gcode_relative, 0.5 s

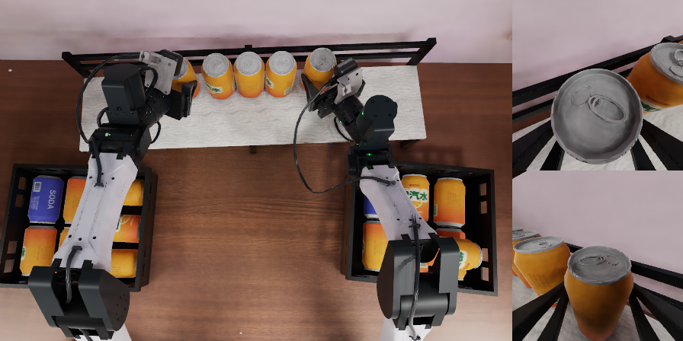R 653 -128 172, 86 51 -10, 51 -86 2, 74. L 632 178 167, 76 -32 -57, -37 -93 2, 66. Camera 297 -4 849, 19 2 -98, 1 -100 -1

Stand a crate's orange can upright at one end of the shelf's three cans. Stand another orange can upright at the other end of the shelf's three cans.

T1 G91 G1 X-21.8 Y-14.8 Z9.2 A-0.1 B-0.2 C0.4 S74.2
T2 G91 G1 X0.4 Y-0.9 Z2.1 A-0.1 B-0.4 C-0.1 S81.2
